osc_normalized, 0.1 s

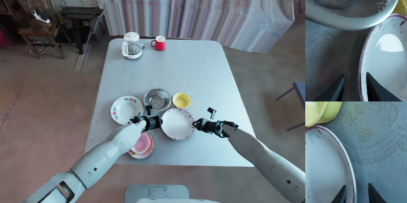R 493 -207 32, 42 49 -76, -7 -82 -57, 28. L 504 6 29, 37 -54 -75, -6 -83 56, 29. Base. Head 0 60. Camera 163 62 866, 50 -1 -87, 1 -100 2

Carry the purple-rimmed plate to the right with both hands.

[0.005, 0.006, -0.015, 0.000, 0.000, 0.000, 0.34, 0.019, 0.002, -0.014, 0.005, -0.005, 0.007, 0.33, 0.000, 0.000, 0.000, 0.000, 0.000]
